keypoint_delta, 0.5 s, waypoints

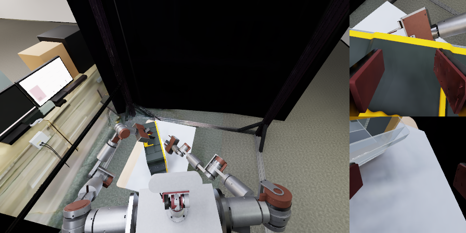R -107 1265 842, -41 48 78, 51 -58 63, 83. L -212 1016 724, 61 73 30, 44 0 -90, 45. Camera 1387, -2 74 67, 100 3 0

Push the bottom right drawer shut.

R493500498497502497502497503 L500500500502500496498500504
